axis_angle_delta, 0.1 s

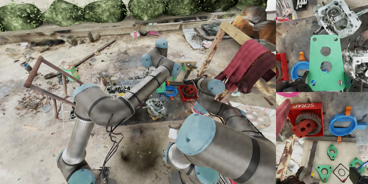R 558 -419 271, 77 -7 -64, 9 100 0, 88. L 601 -191 261, 0 -10 -99, 14 99 -10, 70. Camera -43 26 924, 63 -4 -77, -8 -100 -2

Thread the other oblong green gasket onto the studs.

right position: 0.0 0.0 0.0; rotation: -0.84 0.29 0.46 0.1; gripper: 8.7
left position: -0.1 7.7 -1.7; rotation: 0.65 0.74 -0.17 11.1; gripper: 2.9
